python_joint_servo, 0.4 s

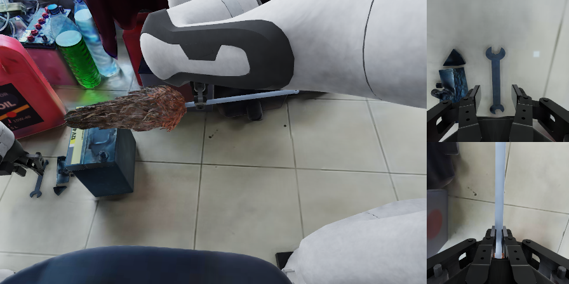R joints 14 -18 21 -138 8 121 74, 362 -138 299, 0 1 -100, -100 0 0, 7. L joints -23 0 19 -167 0 168 131, 334 377 59, 0 0 -100, 0 100 0, 43. Camera -74 -137 812, 53 -4 -85, -7 -100 0
right.servo_j([0.236, -0.318, 0.366, -2.407, 0.141, 2.107, 1.294])
right.gripper.move(0.007)
left.servo_j([-0.397, 0.005, 0.330, -2.922, 0.008, 2.928, 2.281])
left.gripper.move(0.043)

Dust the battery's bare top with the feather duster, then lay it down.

right.servo_j([0.251, -0.228, 0.434, -2.323, 0.111, 2.114, 1.404])
right.gripper.move(0.000)
